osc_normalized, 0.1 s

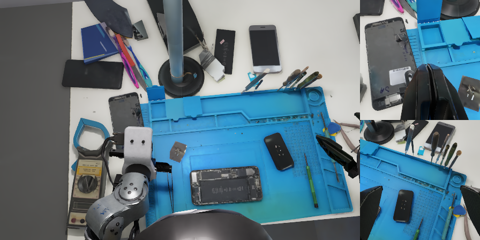R 244 -266 189, 71 37 -60, 42 -91 -6, 82. L 277 87 62, 78 -12 -61, -14 -99 2, 0. Camera 118 26 711, 29 -2 -96, -6 -100 0

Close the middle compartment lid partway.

[0.000, 0.000, 0.000, 0.000, 0.000, 0.000, -1.00, 0.033, -0.049, -0.030, 0.003, -0.002, 0.015, 1.00]
